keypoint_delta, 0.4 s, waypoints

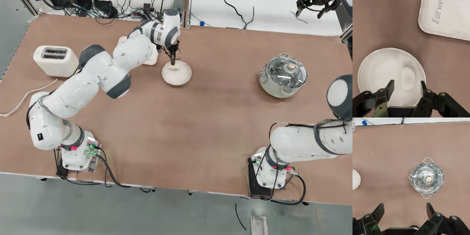R 571 591 724, 1 100 5, 100 0 -9, 85. L 0 1029 844, 2 100 -2, -4 2 100, 54. Camera 1119, 2 92 39, 100 -2 0

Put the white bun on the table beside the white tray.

L517513497497499502490503510
